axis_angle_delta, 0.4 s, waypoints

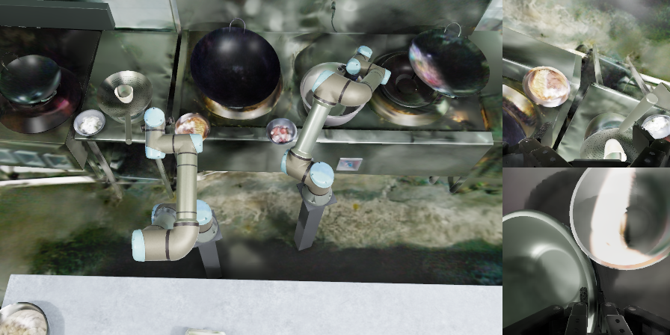R 527 -665 13, -14 37 -92, 40 -83 -39, 10. L 367 367 420, 47 0 -88, -2 100 -1, 88. Camera -858 336 2160, 45 -15 -88, -32 -95 0

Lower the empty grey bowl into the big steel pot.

right position: 0.1 -0.1 0.0; gripper: 3.6
